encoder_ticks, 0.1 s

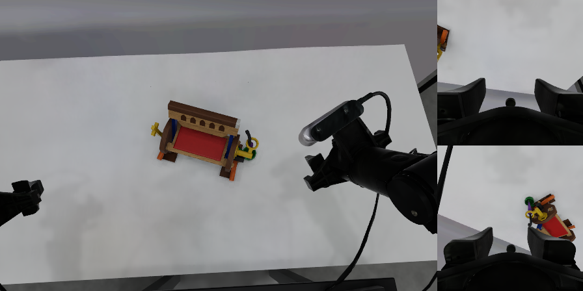R joints 17 83 -64 -3 52 -8, 318 -174 287, 43 11 -90, -49 86 -12, 51. L joints 12 63 -48 0 49 0, 263 367 283, 49 9 -87, -22 97 -3, 65. Camera 177 18 774, 31 -1 -95, -3 -100 0
2243,2997,1316,2016,2637,1956,51,2183,2759,1506,2051,2601,2044,65

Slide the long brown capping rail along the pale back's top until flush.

2122,2862,1419,2043,2600,2028,51,2183,2759,1506,2051,2601,2044,64
